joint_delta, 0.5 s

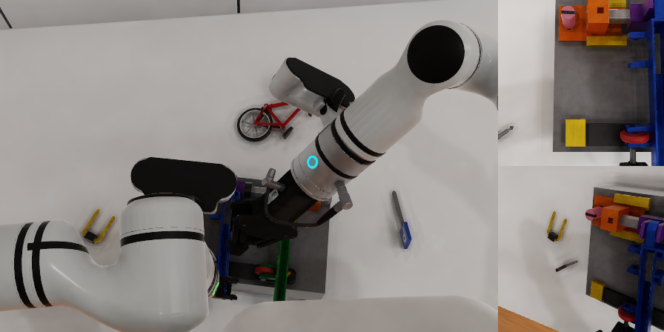R joints 55 97 -130 -59 105 67 29, 282 29 115, -24 61 -76, -9 -79 -61, 0. L joints -56 -104 -37 -105 -46 91 -259, 245 76 69, 15 -2 -99, -20 -98 -1, 7. Camera 87 33 753, 42 -4 -91, -10 -100 0

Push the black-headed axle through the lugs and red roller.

R482530493498485452523500 L500500500500500500500493
